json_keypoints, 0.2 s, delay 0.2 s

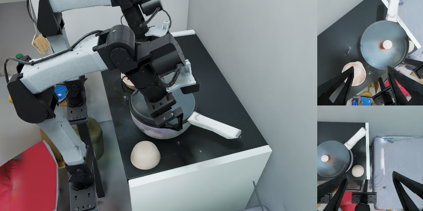R 279 -230 317, 47 0 -88, 3 -100 1, 98. L 306 114 253, 34 -21 -92, -56 -83 -1, 76. Camera 118 -722 852, 18 69 -70, 97 -24 1
{"right": {"points": [222.3, -230.1, 422.4, 277.3, -170.8, 315.8, 280.8, -289.0, 317.5]}, "left": {"points": [265.6, 139.7, 362.7, 278.9, 74.4, 251.9, 332.9, 153.9, 253.3]}}

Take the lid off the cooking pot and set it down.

{"left": {"points": [300.6, 65.3, 322.3, 288.0, 1.1, 212.9, 361.0, 45.5, 211.9]}}
